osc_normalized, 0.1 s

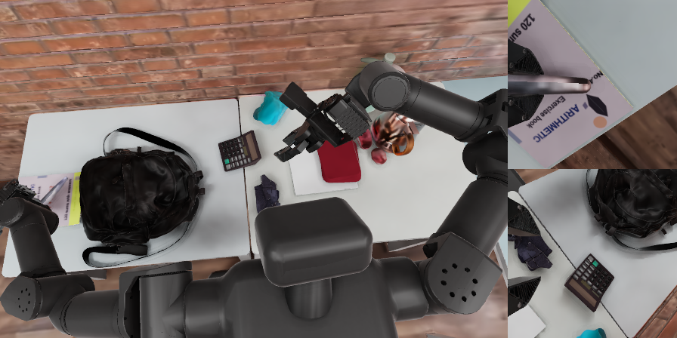R 379 -37 292, 12 45 -89, 80 -57 -17, 49. L 347 762 49, 21 25 -95, 60 73 32, 23. Camera 22 79 1102, 35 -3 -94, -9 -100 0

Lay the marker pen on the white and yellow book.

[0.002, 0.003, 0.000, 0.000, 0.000, 0.000, 0.08, -0.005, 0.009, -0.022, -0.008, 0.009, 0.019, 1.00]
